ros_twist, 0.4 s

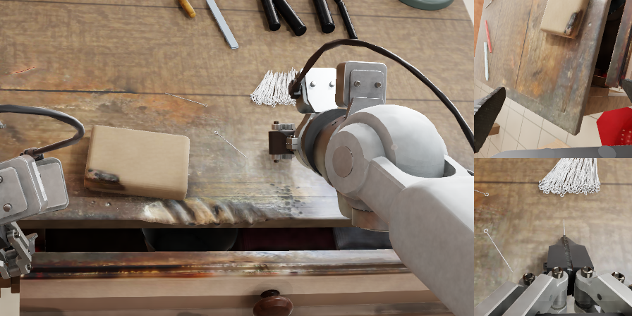R 789 -51 9, 65 24 -73, 35 -94 1, 1. L 563 188 95, 74 -3 -67, -59 -50 -64, 100. Camera -6 -7 831, 67 0 -74, 19 -97 17

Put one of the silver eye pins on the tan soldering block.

right_twist: {linear: {x: 0.000, y: 0.002, z: 0.032}, angular: {x: 0.00, y: 0.00, z: 0.00}}
right_gripper: {position: 0.000}
left_twist: {linear: {x: 0.000, y: 0.000, z: 0.000}, angular: {x: 0.00, y: 0.00, z: 0.00}}
left_gripper: {position: 0.100}
